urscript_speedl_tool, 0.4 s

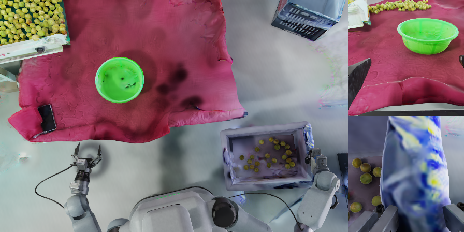R 790 1484 43, 20 84 51, 96 -27 7, 13. L -399 1310 74, 7 27 96, 100 1 -7, 101. Camera 1843, 2 99 16, 100 -2 0

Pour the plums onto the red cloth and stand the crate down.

speedl(in_tool([0.045, 0.067, -0.079, -0.24, 0.00, -0.15]), a=5) # right
rq_move(255) # right
speedl(in_tool([0.000, 0.000, 0.000, 0.00, 0.00, 0.00]), a=5) # left
rq_move(0) # left
